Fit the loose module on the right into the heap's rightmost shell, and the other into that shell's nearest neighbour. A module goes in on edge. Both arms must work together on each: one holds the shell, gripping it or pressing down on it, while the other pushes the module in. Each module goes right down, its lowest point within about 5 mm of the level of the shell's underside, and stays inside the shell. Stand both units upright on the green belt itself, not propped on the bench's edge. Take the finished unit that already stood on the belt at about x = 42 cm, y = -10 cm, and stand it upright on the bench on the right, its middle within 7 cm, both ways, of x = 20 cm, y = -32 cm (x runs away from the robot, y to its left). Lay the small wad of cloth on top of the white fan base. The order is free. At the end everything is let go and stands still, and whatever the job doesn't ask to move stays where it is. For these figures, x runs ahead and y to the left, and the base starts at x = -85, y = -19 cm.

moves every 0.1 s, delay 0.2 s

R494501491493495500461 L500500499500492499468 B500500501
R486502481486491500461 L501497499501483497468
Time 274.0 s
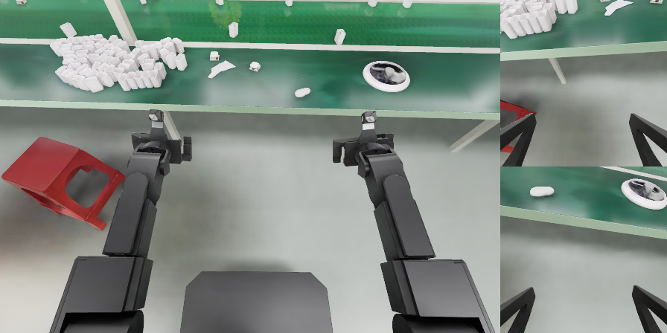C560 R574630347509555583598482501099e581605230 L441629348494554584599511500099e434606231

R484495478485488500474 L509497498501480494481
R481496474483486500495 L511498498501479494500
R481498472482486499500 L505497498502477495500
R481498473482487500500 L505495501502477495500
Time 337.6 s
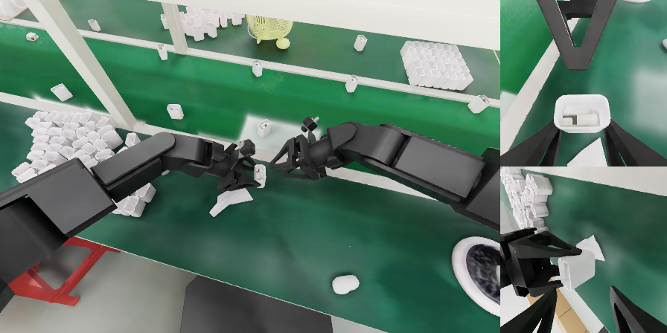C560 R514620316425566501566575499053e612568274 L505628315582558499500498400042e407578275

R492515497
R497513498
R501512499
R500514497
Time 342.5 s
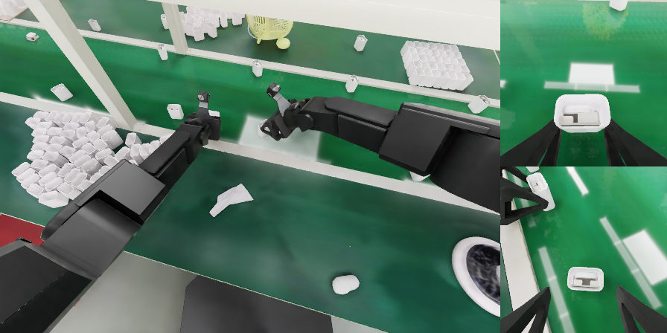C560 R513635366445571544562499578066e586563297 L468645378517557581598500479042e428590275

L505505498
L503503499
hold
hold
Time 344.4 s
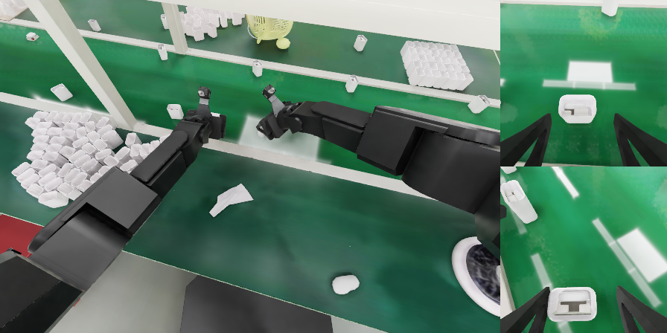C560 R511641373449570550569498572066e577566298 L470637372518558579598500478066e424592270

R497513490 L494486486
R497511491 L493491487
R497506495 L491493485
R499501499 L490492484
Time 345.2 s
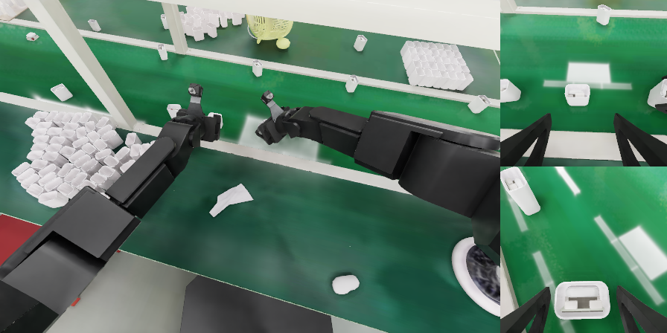C560 R510645370449571549569499572066e576567298 L469626363519557580597499477066e416593261

L491497489
L491498489
L491500491
L492501493
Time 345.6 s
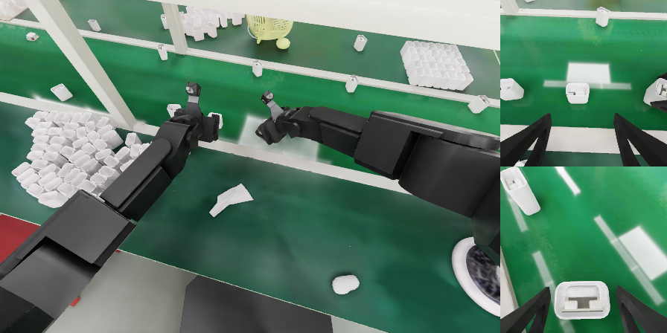C560 R510645370449571549569499572066e576567298 L468623361519557580597499477066e415593260

L492502494
L492503494
L491504494
L491504494
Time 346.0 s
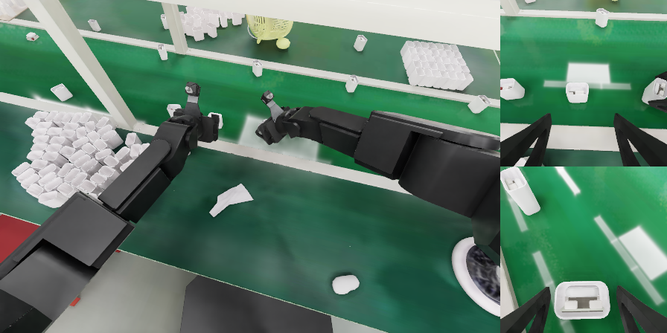C560 R510645370449571549569499572066e576567298 L468623360520557580597499477066e414593259

L494503496
L498500499
hold
hold
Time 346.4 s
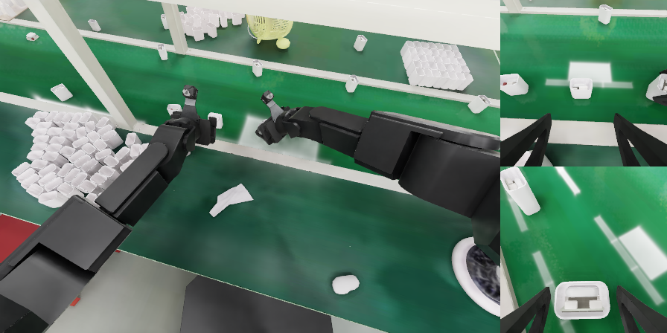C560 R510645370449571549569499572066e576567298 L466624359518557580597500478066e413593258

hold
hold
R500500500500500500463
R500500500500500500463
R500500500500500500476
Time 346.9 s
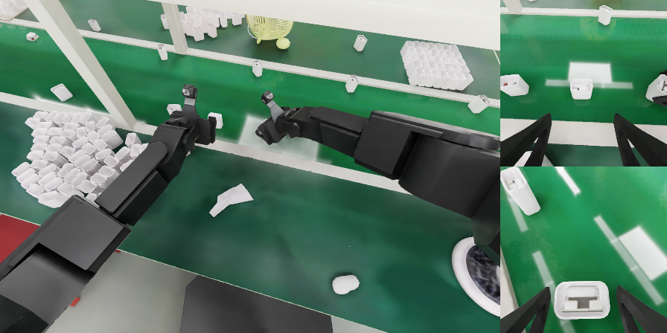C560 R510645370449571549569499572060e576567298 L466623359518557580597500478066e413593258

R500500500500500500487
R500500500500500500487
R500500500500500500487
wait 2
R500483500
R501466499
R512461483501500502490
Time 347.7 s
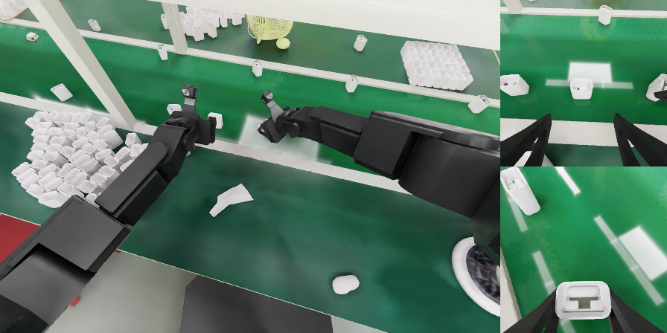C560 R510645370450572549569499572043e578567297 L466624359518557580597500478066e413593258

R522460472502502504490
R527474456501501504490
R525491443499500504490
R523501437498500503490e546514456
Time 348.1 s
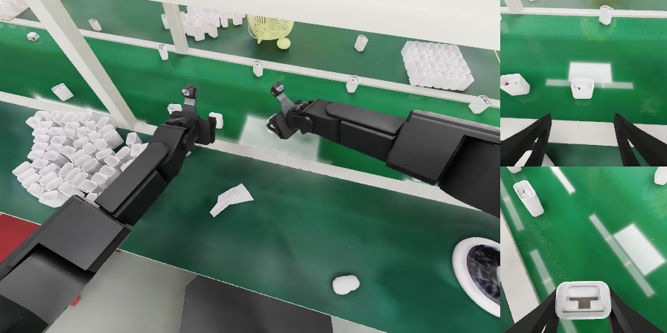C560 R518632364453571552572497569043e592565292 L466624359518557580597500478066e413593258

R526499440499501502490e543511455
R527494446500503503490
R530492448500502502490
R529492447500501502490
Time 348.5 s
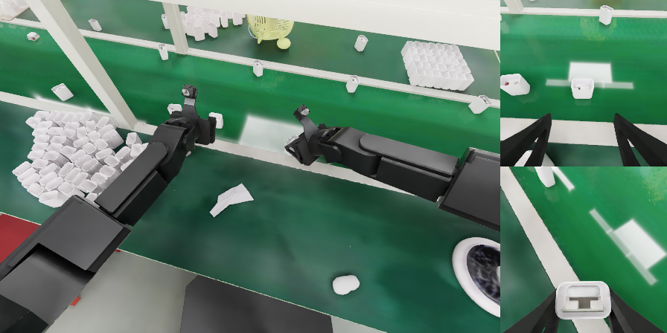C560 R531633342454572553575498567043e610567276 L466624359518557580597500478066e413593258

R530494446500502502490
R530495445499502502490
R531495446499502501490
R532495448500503501490e528483457
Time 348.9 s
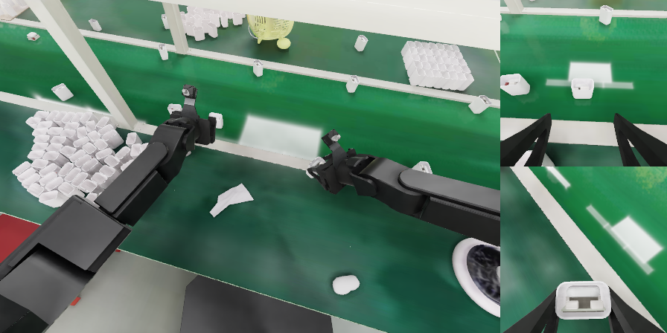C560 R544632323456571555577499563043e624564261 L466624359518557580597500478066e413593258

R531497448499503501490e525481458
R524510456498502501490
R518518469
R510525485
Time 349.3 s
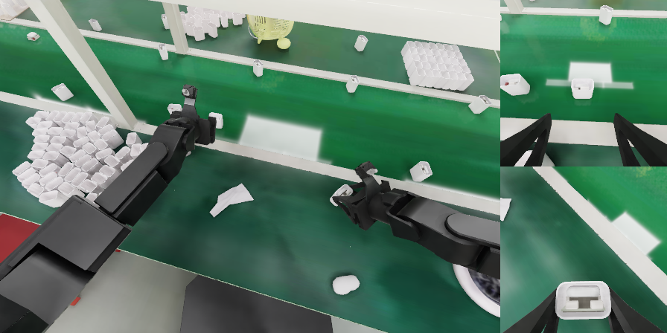C560 R556632303458571557580499560043e634558247 L466624359518557580597500478066e413593258

R507533492
R504528497
R498521497
R499512495
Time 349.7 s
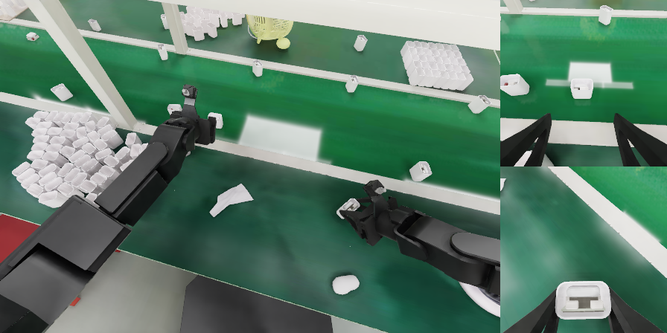C560 R560639299458570558580498560043e635558243 L466624359518557580597500478066e413593258

R500508496
R499505495
R498504496
R498504496
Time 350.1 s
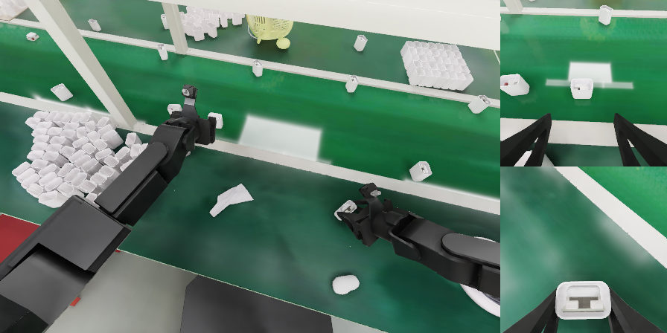C560 R560642299459570558580499559043e633560244 L466624359518557580597500478066e413593258

R498504496
R498504496
R499502497
hold
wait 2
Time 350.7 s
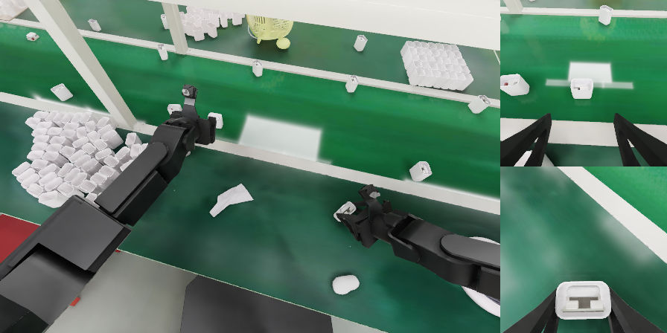C560 R560643298458570558580499559043e633561243 L466624359518557580597500478066e413593258

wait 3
R500501499500501500523
R500501499500501500523
R499500500500500500517
R501498504
R502497505
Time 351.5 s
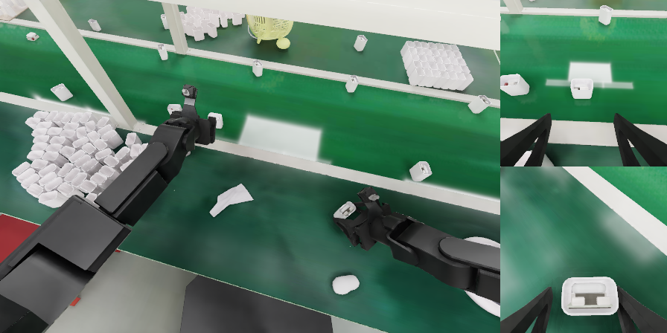C560 R560644297458571557580500559062e633561243 L466624359518557580597500478066e413593258

R502497505
R501497504
R501498503
R501498503
R505488497
R510477491
R508471481499495499500
R503472476498491497500
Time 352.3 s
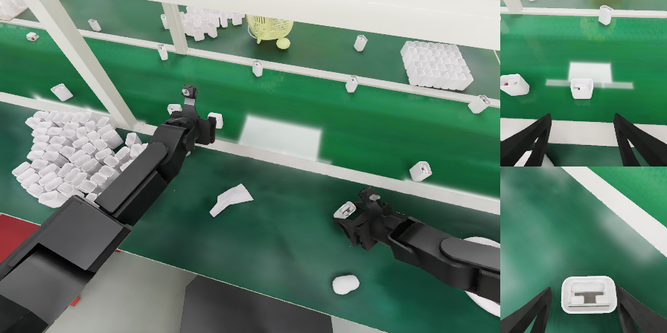C560 R560643297459571557581499559064e633561243 L466624359518557580597500478066e413593258

R491475472497484494500
R484478469495477491500
R483480473497476491500
R487482477499477491500
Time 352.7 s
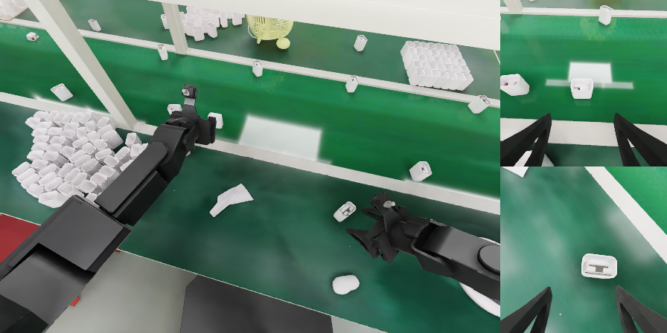C560 R561633287456577547569495573064e639550241 L466624359518557580597500478066e413593258

R490490473496476491500
R492493475496476491500
R495496480498477490500
R495499476497477490500
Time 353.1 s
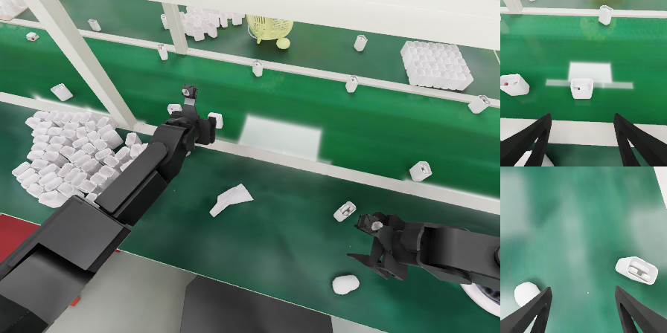C560 R556629276454585528542493591064e640546243 L466624359518557580597500478066e413593258

R492499474497476491500
R487499475497476492500
R487500478497476492500e490518513
R488501479497476492500e487520515
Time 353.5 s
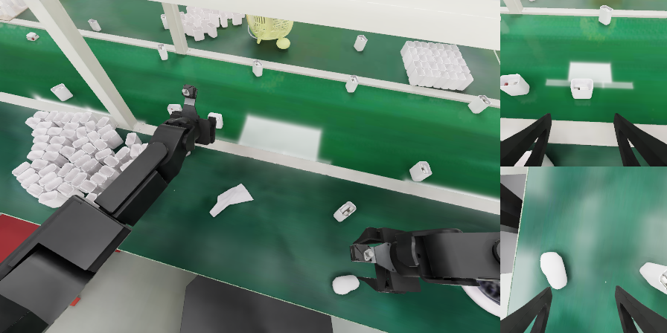C560 R556630264466594506503494600064e638546248 L466624359518557580597500478066e413593258

R489511488498487496500
R489520494500495501500
R496517496
R501510494
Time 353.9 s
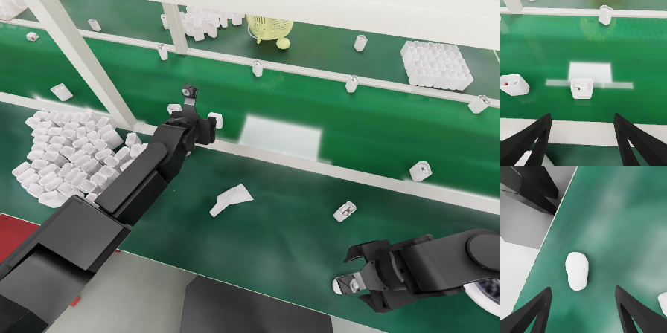C560 R552633258475597496476498597064e634552252 L466624359518557580597500478066e413593258

R500504492
R499504492
R499504492
R499503494
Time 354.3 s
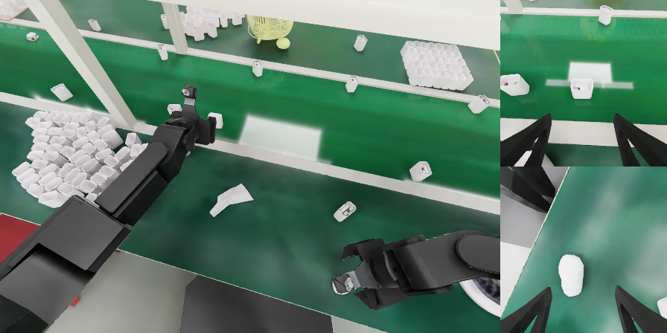C560 R552635259475597497476497597064e633554253 L466624359518557580597500478066e413593258

R499501497
hold
hold
hold
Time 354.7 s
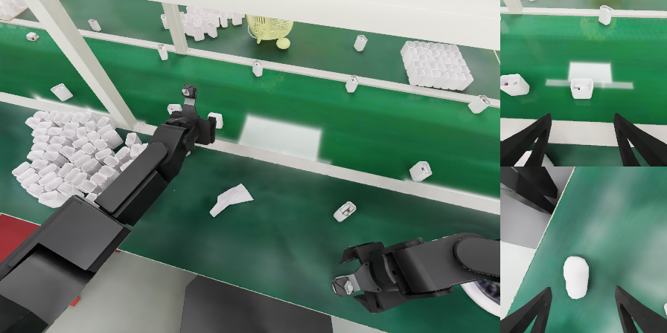C560 R552636257475597495476499597064e633555253 L466624359518557580597500478066e413593258

R501508495
R503515493499499499500
R504514494
R502512499
R501511501
R502512498500499500500
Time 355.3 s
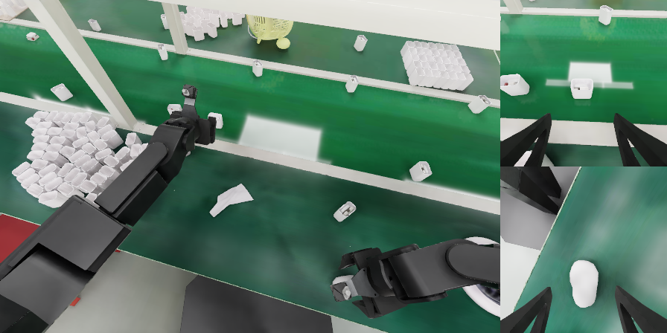C560 R552640255475597493476501597064e632557252 L466624359518557580597500478066e413593258

R502508499
R502506501
R501507501
R500508501
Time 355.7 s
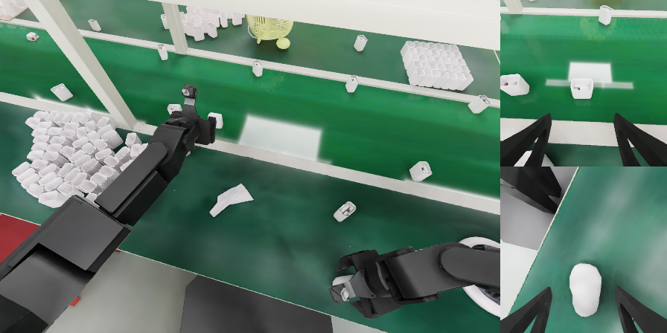C560 R552643254475597493475501597064e632558252 L466624359518557580597500478066e413593258

R501509500
R501507501
R501504501
R501501501
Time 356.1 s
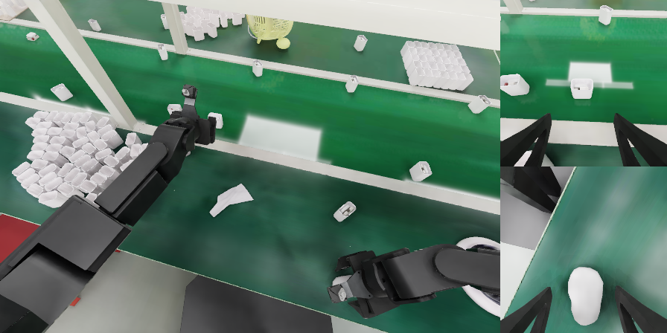C560 R552646254475597493475501597064e631560253 L466624359518557580597500478066e413593258

R500500501
hold
R500500501501499499460
R500500501501499499460
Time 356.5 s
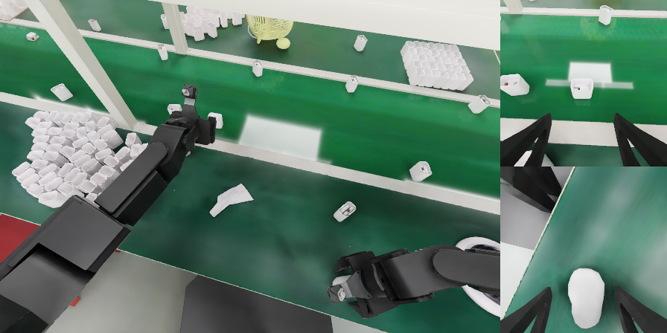C560 R552647254475597493475501597064e631560253 L466624359518557580597500478066e413593258

R499500500501500500471
R500500500501500500491
hold
hold
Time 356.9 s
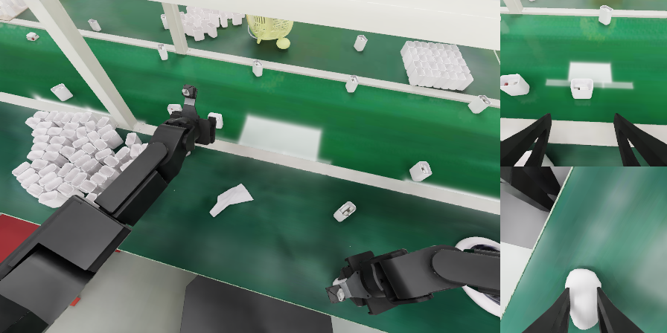C560 R552647254475597494474500597025e630561253 L466624359518557580597500478066e413593258

hold
R501500500500500500507
hold
R501483500
R501467500
R506452502500503502500
R515448510503506502500
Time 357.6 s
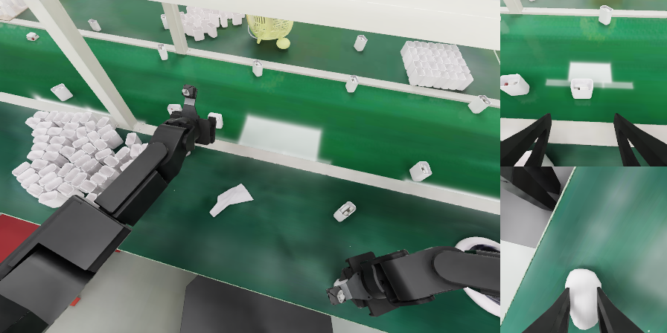C560 R552645252477597492474502597025e631559252 L466624359518557580597500478066e413593258

R532463515504516500500
R543479512503525500500
R555492506501528499500
R560498498499528498500
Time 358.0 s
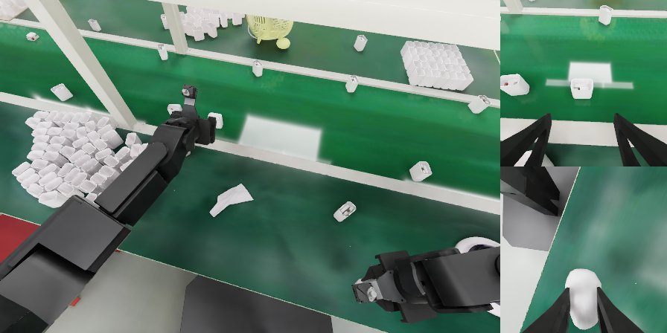C560 R560630254474596498490500600025e639544246 L466624359518557580597500478066e413593258

R563500502500528497500
R564502504500528497500
R566502503499528496500
R566502502499528496500
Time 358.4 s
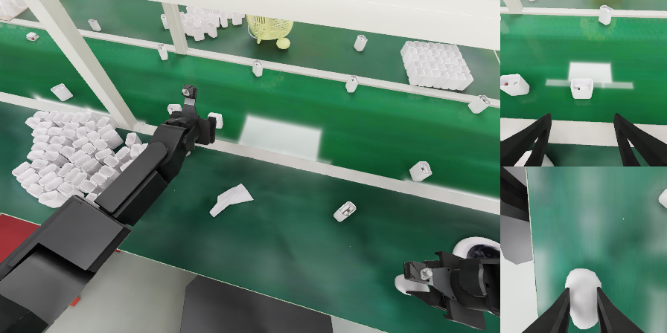C560 R578628254472596508526500597025e645527236 L466624359518557580597500478066e413593258

R565501502500528497500
R566502500499528497500
R567502500499528496500
R568501502500528496500
